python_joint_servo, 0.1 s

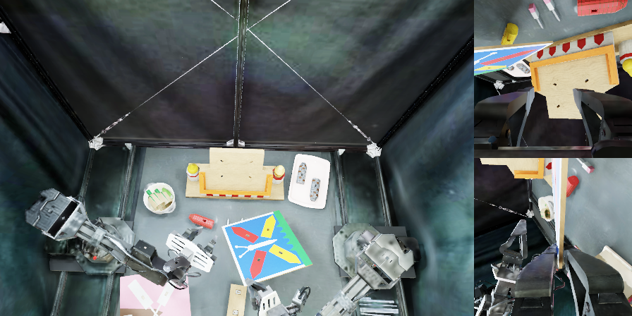R joints 42 17 -3 -59 93 -152, -135 -42 241, 75 45 -49, -50 -11 -86, 4. L joints -25 -6 19 48 74 80, 3 83 235, 60 -40 -70, 50 86 -6, 43. Camera -217 18 1244, 43 -2 -90, 2 -100 3
right.servo_j([0.741, 0.290, -0.053, -1.029, 1.629, -2.653])
right.gripper.move(0.004)
left.servo_j([-0.438, -0.101, 0.329, 0.835, 1.287, 1.396])
left.gripper.move(0.043)

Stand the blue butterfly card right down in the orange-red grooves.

right.servo_j([0.565, 0.326, -0.161, -1.023, 1.654, -2.721])
right.gripper.move(0.000)
left.servo_j([-0.463, -0.047, 0.295, 0.919, 1.325, 1.665])
left.gripper.move(0.044)
